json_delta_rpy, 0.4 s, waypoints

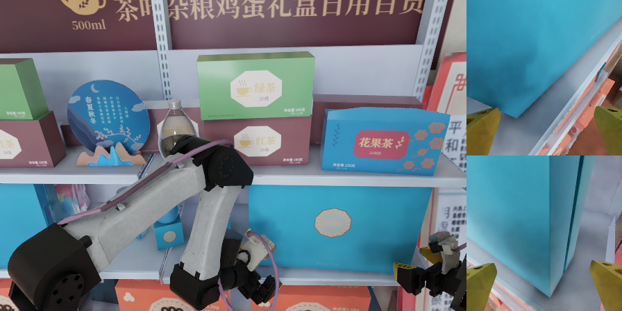R 367 -375 -247, 84 51 -19, 52 -85 -2, 94. L 346 -7 -257, 68 -55 -49, -70 -68 -20, 94. Camera -238 8 364, 88 6 -47, 5 -100 -3

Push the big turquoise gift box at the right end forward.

{"right": {"position": {"x": 0.0, "y": -0.5, "z": -2.1}, "rotation": {"roll": -0.1, "pitch": -0.1, "yaw": -0.9}}, "left": {"position": {"x": 1.0, "y": 2.4, "z": -0.4}, "rotation": {"roll": -0.1, "pitch": -0.5, "yaw": 0.9}}}
